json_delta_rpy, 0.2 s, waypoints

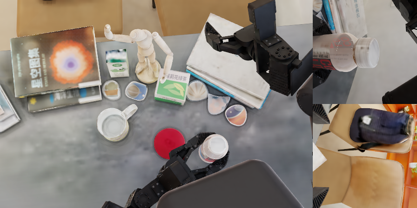R 483 -214 208, 80 14 -58, 16 -99 -1, 108. L 186 -107 143, 31 -90 -32, -94 -34 5, 51. Camera 156 57 1089, 18 -5 -98, -28 -96 0

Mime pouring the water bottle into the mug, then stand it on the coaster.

{"left": {"position": {"x": 17.0, "y": 25.1, "z": 19.0}, "rotation": {"roll": -6.1, "pitch": 5.8, "yaw": 2.7}, "grip": 0.10}}
